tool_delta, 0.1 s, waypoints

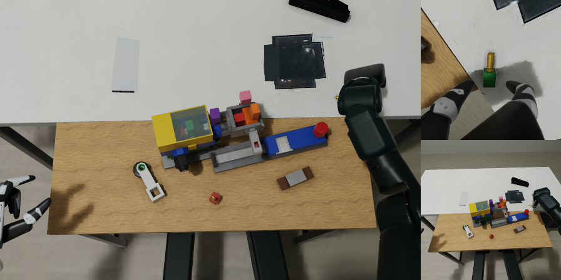R 337 975 408, 17 98 -2, 37 -5 93, 40, tips 9 66 189, 25 125 187, 7 87 132, -14 98 127, -34 112 121. L -309 788 146, 83 1 55, -46 -55 70, 42, tips 10 96 186, 0 142 196, 15 94 146, 37 102 140, 57 114 131. Camera 1017, 0 96 29, 100 0 0

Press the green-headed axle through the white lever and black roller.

R502499506500499500497t500501500i500500500r500500500 L500499500499499500505t500501500i500499500
